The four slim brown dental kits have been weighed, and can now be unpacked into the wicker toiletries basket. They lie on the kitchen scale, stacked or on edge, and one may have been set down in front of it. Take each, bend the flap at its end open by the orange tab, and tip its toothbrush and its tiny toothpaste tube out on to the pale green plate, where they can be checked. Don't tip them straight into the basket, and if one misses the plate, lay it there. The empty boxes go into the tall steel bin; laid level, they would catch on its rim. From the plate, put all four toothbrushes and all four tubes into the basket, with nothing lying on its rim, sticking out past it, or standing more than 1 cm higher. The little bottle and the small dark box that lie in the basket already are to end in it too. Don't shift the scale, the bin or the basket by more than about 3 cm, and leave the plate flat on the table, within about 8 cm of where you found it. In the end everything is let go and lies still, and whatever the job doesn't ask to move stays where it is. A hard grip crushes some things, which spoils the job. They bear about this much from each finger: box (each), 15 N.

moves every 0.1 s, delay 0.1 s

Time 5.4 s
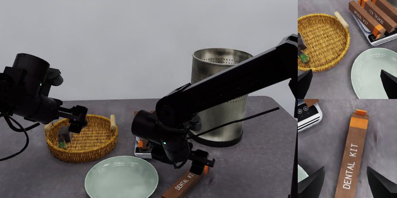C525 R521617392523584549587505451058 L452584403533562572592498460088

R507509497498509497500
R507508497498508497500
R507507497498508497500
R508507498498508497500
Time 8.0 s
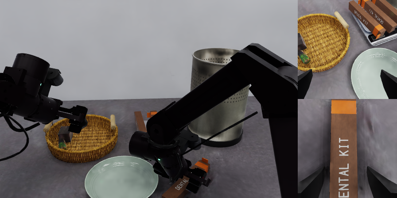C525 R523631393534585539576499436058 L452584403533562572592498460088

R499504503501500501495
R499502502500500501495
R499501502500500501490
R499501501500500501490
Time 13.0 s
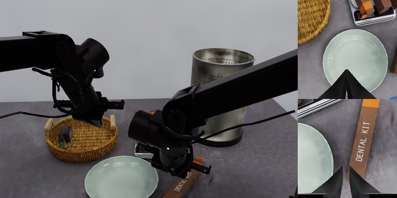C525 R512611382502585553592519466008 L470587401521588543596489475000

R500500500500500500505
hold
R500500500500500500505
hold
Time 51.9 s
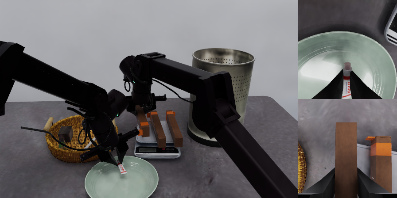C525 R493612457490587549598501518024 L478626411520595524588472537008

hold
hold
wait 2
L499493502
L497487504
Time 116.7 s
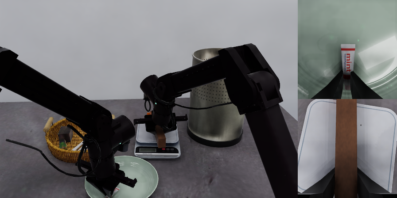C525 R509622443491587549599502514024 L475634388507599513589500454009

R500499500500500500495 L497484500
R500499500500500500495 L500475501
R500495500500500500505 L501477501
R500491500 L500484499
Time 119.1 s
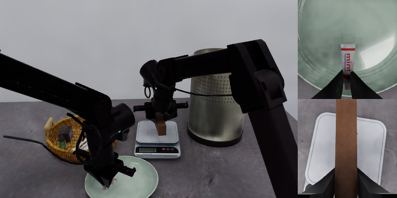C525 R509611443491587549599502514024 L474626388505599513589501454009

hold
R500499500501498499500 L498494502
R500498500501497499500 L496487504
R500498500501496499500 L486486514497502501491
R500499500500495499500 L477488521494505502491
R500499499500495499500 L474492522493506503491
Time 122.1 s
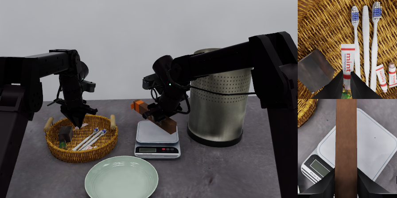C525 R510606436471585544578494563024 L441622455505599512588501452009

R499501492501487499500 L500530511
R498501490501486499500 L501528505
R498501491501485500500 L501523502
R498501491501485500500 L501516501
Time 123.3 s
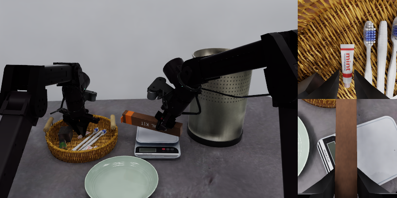C525 R512607428456584531538486592024 L441632459506599513589501454019

R499503487500486499500 L501471488507501499500
R499502490499490500500 L502477494507501499500
R499502492499491501500 L505482490510501499480
R499502492499491501500 L505487477510501500480
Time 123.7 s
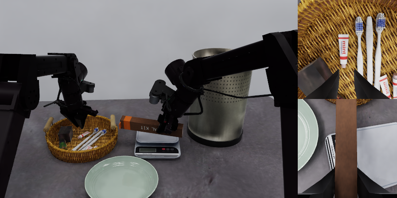C525 R512607426454585526524484596024 L442623455507598520588503453013

R499502491499490500500 L507481473513500500493
R499501492498493500500 L506483489511500500500
R499501492498493501500 L506488487510499500500
R499501492499492501500 L506491477510499501500
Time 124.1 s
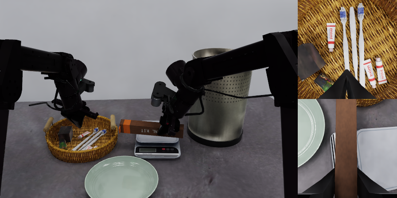C525 R512608424453585522515483597024 L445616446508595531588508453000

R499501491499490501500 L510485471512499502500
R499501492499493501500 L509487486510500501500
R499501491499493501500 L508490485509499501500
R499501491499492501500 L507492477509498503500
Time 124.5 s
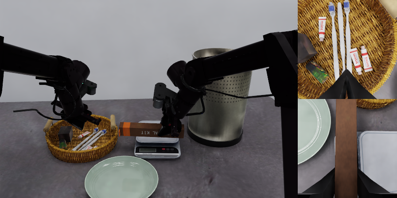C525 R512608423451585519506482598024 L448612436506591541587515454000

R499502490498490501500 L513487470511498503500
R499502492498493501500 L509490484509498501500
R499502492498493500500 L507492484508497502500
R498501491499491500500 L510492478509497504500
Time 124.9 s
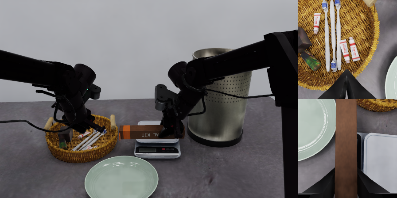C525 R513608422451586516498481598024 L452609426503587550587523456000

R498501490499490501500 L516490471510498505500
R497500492498493502500 L509492484507498503500
R498500492498493501500 L509493484507497503500
R499501491498492501500 L513493477508496505500
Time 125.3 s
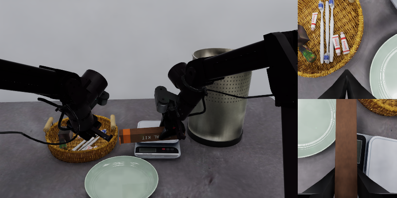C525 R513609420450586512489480597024 L458606417498582557586531459000

R499501491499490501500 L518493470509497506500
R498501492498493501500 L508495482506496504500
R498501492498493501500 L508496483506496505500
R498500491498491501500 L514495478507496506500
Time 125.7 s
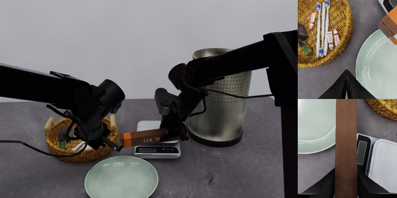C525 R513609419451587509480479596024 L464604408492577563584540462000

R498500490499490501500 L520495472508497507500
R498500492498493501500 L510495484506496505500
R498500492498493501500 L511496485506496506500
R498500490498492501500 L518496482507497508500
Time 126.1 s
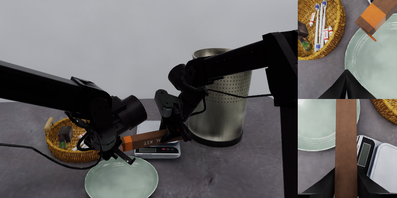C525 R513610418451587505472479593024 L472604399486572568580548466000

R498500489498490501500 L523497476508497509500
R498500491498493502500 L511496486506497506500
R497500491498493502500 L513498488506497507500
R498500491498492501500 L520500487507497509500
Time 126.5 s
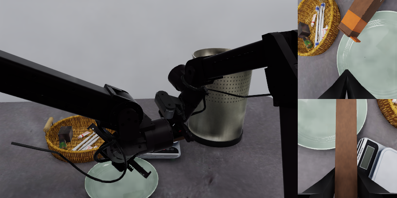C525 R513610417451587502464478590024 L480604392478567571576558469000

R498501490497492501500 L523503484507498510500
R498501491497494501500 L514500489506498508500
R498500491497495502500 L511501498505499507500
R498499492498495502500 L510503502505499507500
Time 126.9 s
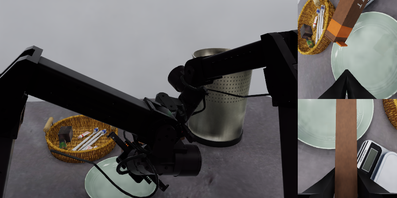C525 R514610415452588499457478587024 L489606386471561574570566473000

R497499492497496502500 L509505503504500507500
R498499493497497502500 L507503502504500506500
R497499493497497502500 L506501503504500505500
R497499494497497502500 L503500503504500504500
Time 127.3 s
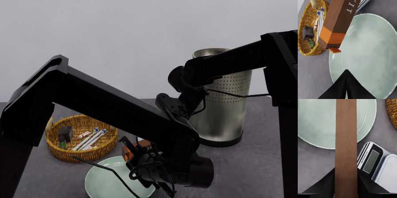C525 R514610415452588498454477586024 L493609386466557574565571475000

R497499493497497502500 L500500505503501504500
R498500494498497501500 L498500507503501504500
R499500496 L498501508503501504500
R500500496499498500500 L498503509503501505500
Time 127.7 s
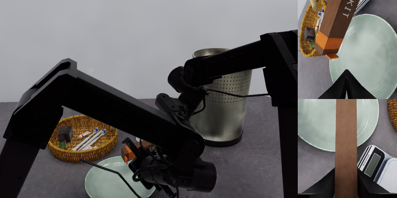C525 R513610414452587495452478585024 L493610387464555575563574476000

R500500497 L499501507502501504500
R500500498 L499499505502501502500
R499500498 L500497503
R499500498 L499497503
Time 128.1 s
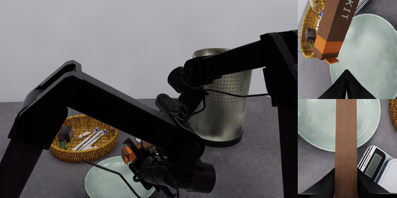C525 R513610413452588494451478584024 L493611389463555575561575476000

L499497503
L499497503502501502500
L499498502
L499498501
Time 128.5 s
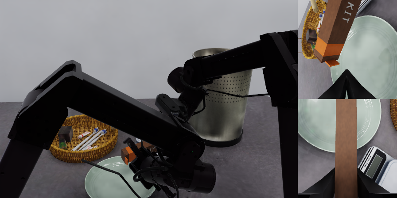C525 R513610413452587494450479584024 L493611389463553576561576476000

hold
hold
hold
hold
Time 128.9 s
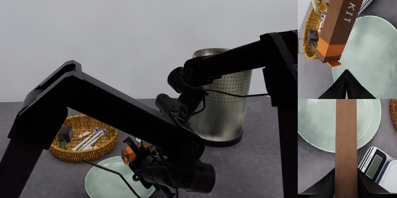C525 R513610413452587494450479584024 L493610389463553576560576476000

L499501507
L498503513
L498504517
L498503517
L497502512
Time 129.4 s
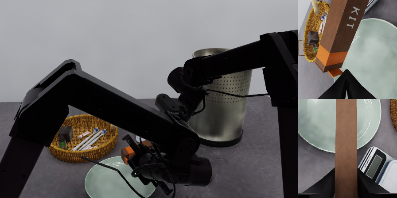C525 R513610413452587494450479584024 L492612394462553576559577476000

L496501508
L494500501
L492500497
L490500495
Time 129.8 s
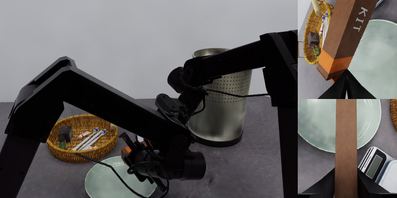C525 R513610413452587493450479584024 L489612396462553576559577476000

L490501494
L487501494
L486500495
L485499498
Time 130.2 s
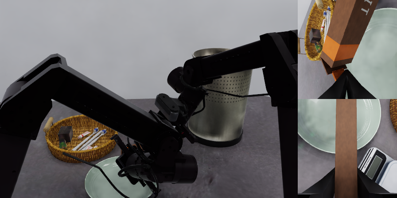C525 R513610413451587493450479584024 L484612394462553576559577476000

L485499500
L485498505
L487497509
L490496512
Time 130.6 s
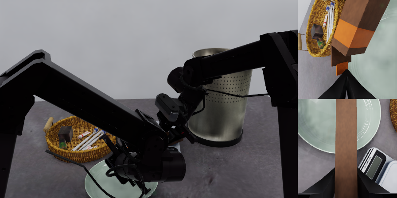C525 R513610413451587493450479584024 L478611394462553576560577476000

L492496514
L495496514
L497495514
L501495503
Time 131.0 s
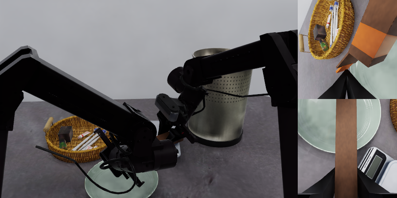C525 R513610413452587493450479584024 L475610399462554576560576476000

L503495492
L506494477
L509494468
L507496471
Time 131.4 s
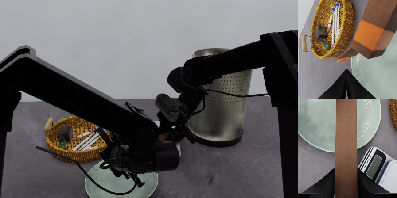C525 R513610413452587494450479584024 L476608395463552577559577476000

L504497475
L504498478499497498500
L504498479
L503499483
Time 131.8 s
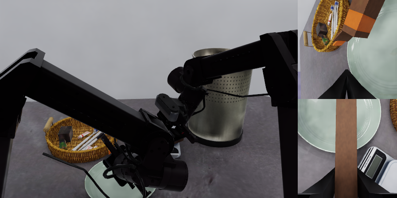C525 R513610413452587494450479584024 L479606386463552577559577477000

L502499486
L501500488
L500501492
L500501493
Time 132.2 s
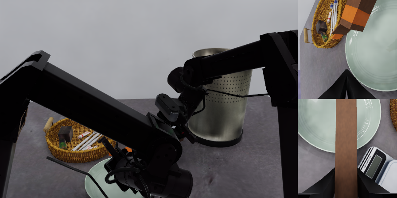C525 R513610413452587494450479584024 L481605382463552577560577477000

L501500492
L502499490
L502499490
L500500493
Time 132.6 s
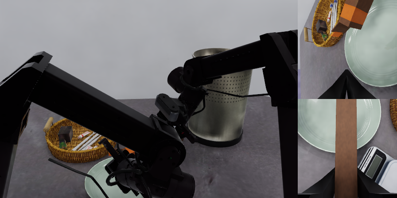C525 R513610413452587494450479584024 L482604380463552577560577477000

L499501495
L499502497
L499502497
L499501498
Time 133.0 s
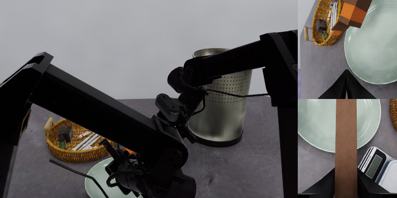C525 R513610413452587494450479584024 L482604379463552577560577477000

L499501498
L499501498
hold
hold
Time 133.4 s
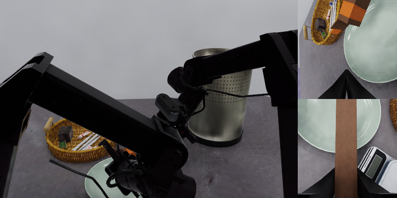C525 R513610413452587494450479584024 L482605378462552576560577477000

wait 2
R499500499501500499500
R498500499502500497500
R496500498504500492500
R495499498506500488500
R492497497508501485500
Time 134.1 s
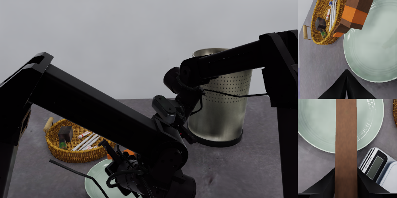C525 R512610412457590496448479583024 L481605378462553576560576477000

R492497497509501483500
R492496497509502482500
R494494497510502482500
R494490497510502482500
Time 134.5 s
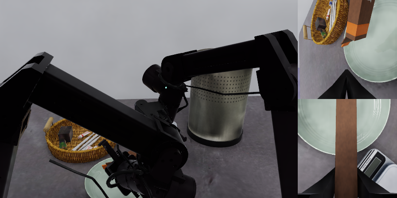C525 R507608410476597506443481580024 L481605378462553576560576477000

R494487498510502481500
R495487498509502483500
R497488497508502484500
R500491499506502488500
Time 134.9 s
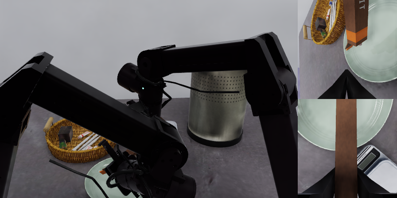C525 R503603408496598518439484577024 L481605378462553576560576477000

R501494500504502492500
R502497501503502495500
R502498502502501498500
R501499502
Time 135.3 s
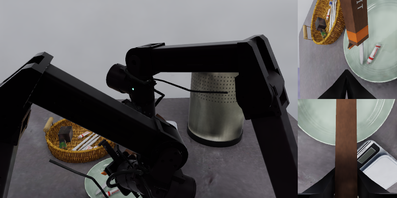C525 R502601407505597522438486577024 L481605378462553576560576477000

R501499502
R507497505
R513496508
R522495512
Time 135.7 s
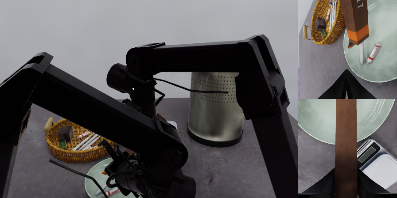C525 R503600408505597522439486578024 L481605378462553576560576477000

R526494514
R526494515
R525495514
R523495512 L501500502498502499526
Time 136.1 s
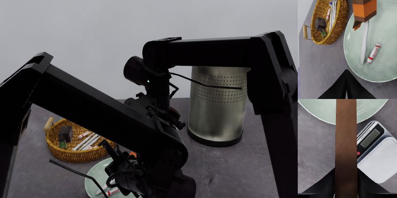C525 R513598413506597523439485578024 L481605378462553576560576477000

R522495512 L501500504497503498526
R520493511 L502501509492505495518
R519491511 L503502512488507494500
R522484511 L505502515484510492500
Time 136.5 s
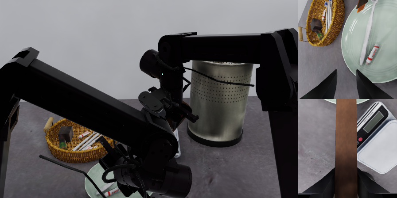C525 R521596418506597523439485578024 L481604380468559574563572470025

R525478512 L507503516483512492500
R526473513504498500500 L508503514485511492500
R525473513507496500500 L508503512487510493500
R523473512509495500500 L507502510488509494500
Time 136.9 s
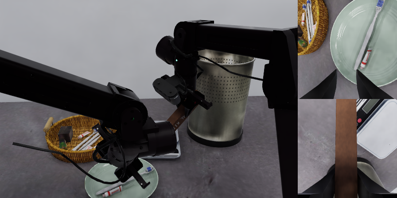C525 R530588423505597525439483577024 L481605385482575563566557451025

R521470513511494500500 L507501511489509494500
R519468514513494499500 L507501511489509494500
R518467515514494499500 L508500511489509493500
R512478511510496499500 L507499507493506494500
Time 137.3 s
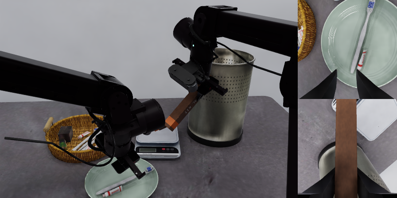C525 R538577427501593538434472570024 L481606389492585552564544437025

R510476510510496499500 L508498508494506494500
R511470511511495499500 L508498510492507493500
R514461514514495499500 L508498513490508492500
R509472510510496499500 L509497509494506493500
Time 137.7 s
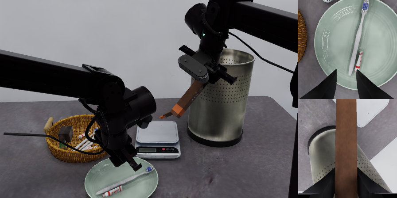C525 R542567430499587549430464562024 L481607391500591542562532429025

R508475510509496498500 L509498508494506494500
R509470511510495498500 L508498510492507493500
R511463513513495498500 L507498512490508492500
R507473509510496499500 L507498508493506494500
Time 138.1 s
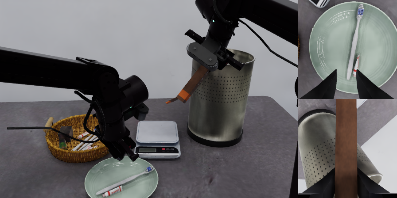C525 R546557434497581559426459553024 L482606394509595531560520423025

R506477508508496499500 L507499506494506495500
R505479509508496499500 L506499507495506495500
R506478509508497499500 L506498508495505495500
R504480508507497499500 L506498506496505495500
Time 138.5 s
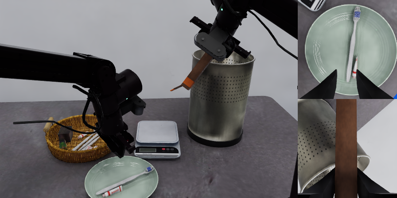C525 R548549437495575566423455545024 L483606396515596522557510418025

R504483507506498499500 L506498505497505496500
R503487506505498499500 L505498505498504496500
R503489506504499499500 L506498505498503496500
R503489506504499500500 L506499505498503497500
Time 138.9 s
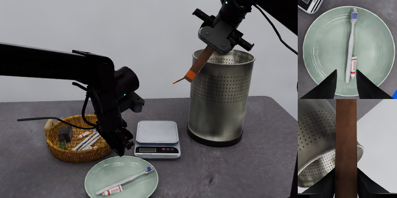C525 R549544438493572569421453541024 L483606397518597517554505416025

R503490505504499500500 L506499505498503497500
R503490504504499500500 L505498505498503497500
R502490504504499500500 L505498505499502496500
R502492504504500500500 L505498504500502497500
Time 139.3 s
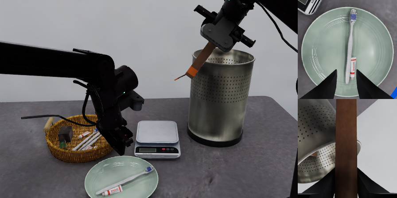C525 R550541439492570571421452538024 L483606398520597513553501415025

R501495503 L505498503501502497500
R501496503 L505498503501502497500
R501497502 L505499503501501497500
R501498502 L505499503
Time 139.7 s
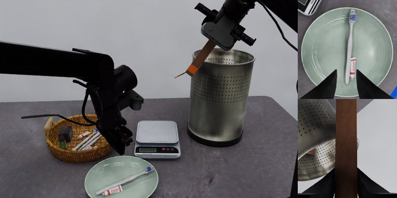C525 R550540440492569572421452537024 L483606398521597513553500415025

R501498502 L504499503
L502499502
hold
hold
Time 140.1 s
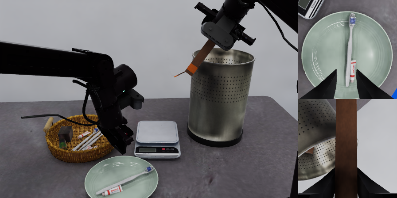C525 R550540440492568573421451536024 L484606399523596513552500415025

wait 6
L500506499500501500500
L500513499
L501526498500502501500
L502534498500503500500
